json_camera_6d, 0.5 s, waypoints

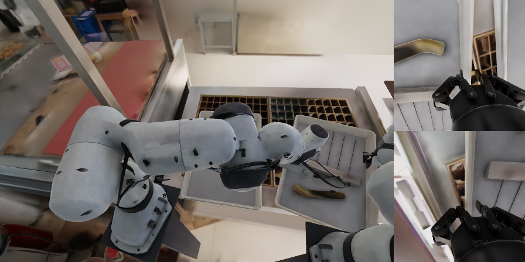R 863 177 932, 24 63 74, -87 -20 45, 42. L 457 186 994, 0 55 84, -90 -37 24, 43. Camera 1012, -13 -60 -79
{"right": {"position": [0.863, 0.177, 0.932], "rotation": [-0.431, 0.748, -0.505, -0.871, -0.198, 0.450], "gripper": 0.042}, "left": {"position": [0.457, 0.186, 0.994], "rotation": [-0.438, 0.752, -0.493, -0.899, -0.368, 0.238], "gripper": 0.043}}

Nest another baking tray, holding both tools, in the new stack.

{"right": {"position": [0.865, 0.176, 0.933], "rotation": [-0.430, 0.754, -0.496, -0.867, -0.193, 0.459], "gripper": 0.000}, "left": {"position": [0.458, 0.184, 0.995], "rotation": [-0.436, 0.752, -0.494, -0.900, -0.365, 0.239], "gripper": 0.000}}
